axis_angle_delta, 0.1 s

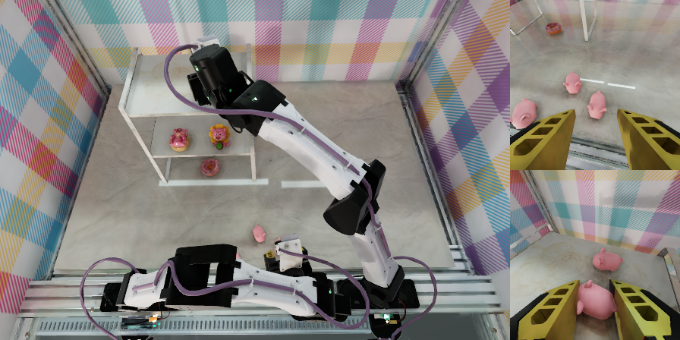R 430 114 357, 84 36 -41, 39 -92 0, 38. L 99 -64 59, 79 15 -59, 18 -98 0, 52. Camera -107 1 854, 50 1 -87, -1 -100 -1

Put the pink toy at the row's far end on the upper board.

right position: 0.7 -0.4 -0.3; rotation: -0.09 -0.30 -0.95 3.2; gripper: 3.5
left position: 0.0 0.0 0.0; gripper: 5.2
